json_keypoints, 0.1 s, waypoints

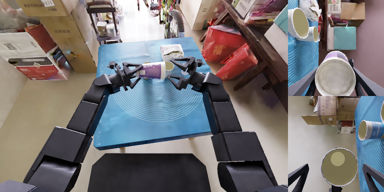R 594 -90 173, 50 87 -1, 1 -1 -100, 99. L 589 44 164, 49 -87 -2, 0 -2 100, 61. Base. Camera 219 25 588, 50 0 -86, 0 -100 0
{"right": {"points": [534.1, -193.6, 173.7, 593.1, -88.8, 232.6, 594.6, -90.4, 113.5]}, "left": {"points": [530.3, 148.8, 165.9, 589.5, 43.7, 204.7, 589.1, 44.9, 123.4]}, "base": [0.0, 0.0, 0.000]}

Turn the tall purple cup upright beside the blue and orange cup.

{"right": {"points": [533.2, -191.8, 171.0, 592.3, -87.1, 230.6, 593.6, -88.4, 110.6]}, "left": {"points": [530.7, 148.8, 167.6, 590.0, 43.3, 204.2, 589.0, 45.1, 124.7]}}
